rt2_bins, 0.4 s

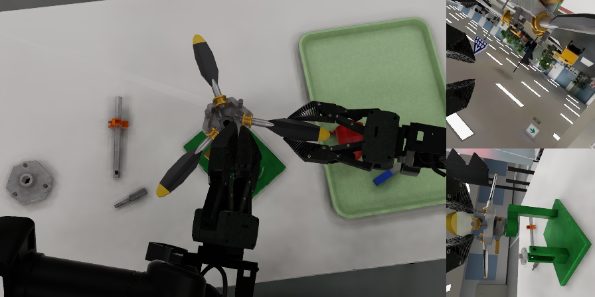R 439 -81 188, 31 92 -25, -95 30 -9, 31. L 414 4 281, 96 -24 13, 4 59 80, 24. Camera 151 55 1082, 28 -3 -96, -10 -99 0

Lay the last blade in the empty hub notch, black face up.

0 127 128 120 128 128 128 204 128 128 128 128 128 128 187
